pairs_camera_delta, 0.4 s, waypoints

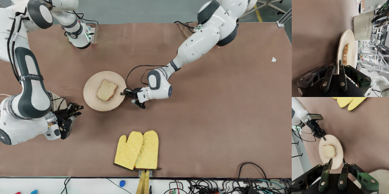R -379 77 800, 31 -17 93, -44 85 30, 38. L -162 -22 971, -86 3 51, -48 -36 -80, 10. Camera 938, -2 -33 -94

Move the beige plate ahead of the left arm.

R: position x=+0 y=-1 z=+1 grip=+1 | L: position x=+1 y=-3 z=-7 rotation rx=+0.0 ry=+0.0 rz=+0.1 grip=-9
